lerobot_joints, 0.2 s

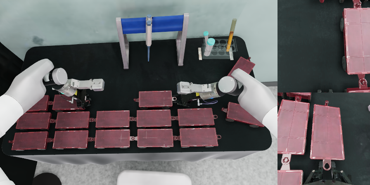R joints 66 42 -94 -67 37 -7 46, 476 -92 44, 7 71 -70, 99 5 15, 18. L joints -88 52 117 -71 -30 10 -57, 455 317 39, 1 -23 -97, -100 -5 0, 18. Camera 142 2 886, 39 8 -92, 5 -100 -7
{"right_j1.pos": 65.9, "right_j2.pos": 42.2, "right_j3.pos": -93.8, "right_j4.pos": -67.1, "right_j5.pos": 36.7, "right_j6.pos": -6.9, "right_j7.pos": 46.2, "right_grip.pos": 26, "left_j1.pos": -88.0, "left_j2.pos": 52.2, "left_j3.pos": 117.2, "left_j4.pos": -70.6, "left_j5.pos": -29.6, "left_j6.pos": 9.6, "left_j7.pos": -56.7, "left_grip.pos": 26}

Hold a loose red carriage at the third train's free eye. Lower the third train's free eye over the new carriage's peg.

{"right_j1.pos": 66.2, "right_j2.pos": 39.8, "right_j3.pos": -93.6, "right_j4.pos": -68.4, "right_j5.pos": 36.7, "right_j6.pos": -4.0, "right_j7.pos": 44.2, "right_grip.pos": 0, "left_j1.pos": -88.0, "left_j2.pos": 53.0, "left_j3.pos": 117.4, "left_j4.pos": -70.0, "left_j5.pos": -29.4, "left_j6.pos": 8.7, "left_j7.pos": -56.9, "left_grip.pos": 0}
